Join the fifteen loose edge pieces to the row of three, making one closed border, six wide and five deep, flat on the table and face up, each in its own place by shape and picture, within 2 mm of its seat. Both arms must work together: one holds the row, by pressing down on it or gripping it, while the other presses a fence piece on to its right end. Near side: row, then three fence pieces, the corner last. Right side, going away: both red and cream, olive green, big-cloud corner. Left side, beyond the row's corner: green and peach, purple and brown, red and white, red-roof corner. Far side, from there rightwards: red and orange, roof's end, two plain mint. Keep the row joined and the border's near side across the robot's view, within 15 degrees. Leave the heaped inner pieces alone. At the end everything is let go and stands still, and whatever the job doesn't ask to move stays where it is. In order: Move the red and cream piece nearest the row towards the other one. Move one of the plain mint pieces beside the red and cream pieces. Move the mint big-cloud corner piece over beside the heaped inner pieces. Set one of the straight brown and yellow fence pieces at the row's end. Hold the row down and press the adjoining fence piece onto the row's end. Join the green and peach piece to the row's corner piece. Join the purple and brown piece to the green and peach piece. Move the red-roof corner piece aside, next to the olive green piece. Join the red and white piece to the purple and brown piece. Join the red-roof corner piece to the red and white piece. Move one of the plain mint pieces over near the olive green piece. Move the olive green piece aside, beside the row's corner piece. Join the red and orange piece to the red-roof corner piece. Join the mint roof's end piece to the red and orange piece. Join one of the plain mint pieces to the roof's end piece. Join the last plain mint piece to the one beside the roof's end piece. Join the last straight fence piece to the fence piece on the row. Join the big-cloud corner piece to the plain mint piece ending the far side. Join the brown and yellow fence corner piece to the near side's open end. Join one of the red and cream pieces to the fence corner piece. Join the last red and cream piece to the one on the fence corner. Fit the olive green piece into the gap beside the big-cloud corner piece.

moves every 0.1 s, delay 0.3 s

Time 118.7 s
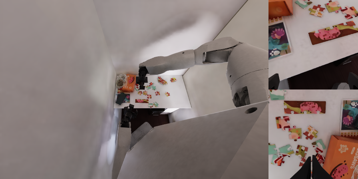C565 R513688343501599484400501502002e608584338 L493717303526564572594501465090e485648161 E462565

R485519490
R486522486501499500500e487520493
R487529488502500500500e485524490
R489537487502501499500
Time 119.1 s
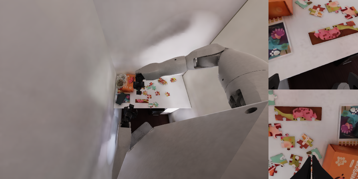C565 R506697340500599487400501501002e602592337 L493717303526564572594501465090e485648161 E462565

R492525487
R490524488501500500500
R490529492
R491535496503501500500
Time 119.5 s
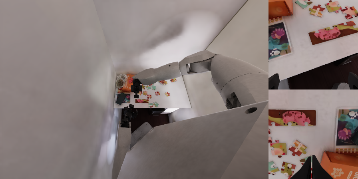C565 R503708336501599489400502502002e595600334 L493717303526564572594501465090e485648161 E462565

R494524494
R497526489
R496531494501500500500e488521486
R498535498503500499500e487522484
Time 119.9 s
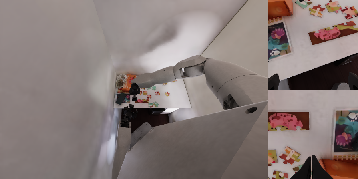C565 R499719336500600493400500503002e590606331 L493717303526564572594501465090e485648161 E462565

R501526492
R500522490500500499500
R498519496501500500500
R499518499502500500500
